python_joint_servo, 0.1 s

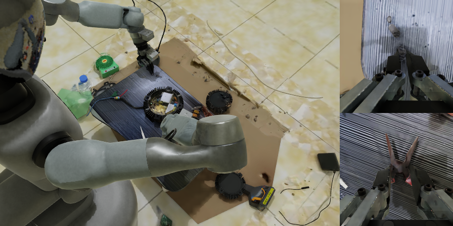R joints 51 50 -122 115 135 -11 22, 377 -153 31, 17 22 -96, 33 -93 -15, 23. L joints -19 -53 76 -55 -33 10 59, 585 220 11, 2 -34 -94, -100 -6 0, 9. Camera -34 -574 1187, 37 40 -84, 73 -68 0
right.servo_j([0.886, 0.874, -2.123, 2.009, 2.350, -0.192, 0.388])
right.gripper.move(0.023)
left.servo_j([-0.335, -0.927, 1.322, -0.952, -0.581, 0.168, 1.026])
left.gripper.move(0.009)

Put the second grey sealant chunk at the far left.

right.servo_j([0.853, 0.873, -2.128, 2.009, 2.335, -0.170, 0.381])
right.gripper.move(0.007)
left.servo_j([-0.336, -0.927, 1.320, -0.953, -0.583, 0.167, 1.026])
left.gripper.move(0.000)
